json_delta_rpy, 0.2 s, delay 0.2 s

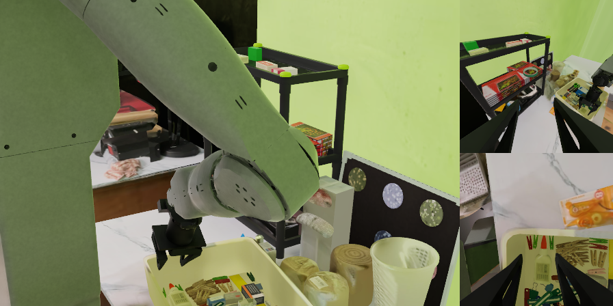R 277 29 89, -4 40 -91, 98 -17 -12, 50. L 386 370 449, 63 -74 -22, -76 -65 2, 50. Camera -230 -984 743, 51 79 -34, 84 -55 0

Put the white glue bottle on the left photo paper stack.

{"left": {"position": {"x": 0.2, "y": 0.6, "z": 0.4}, "grip": 0.57}}
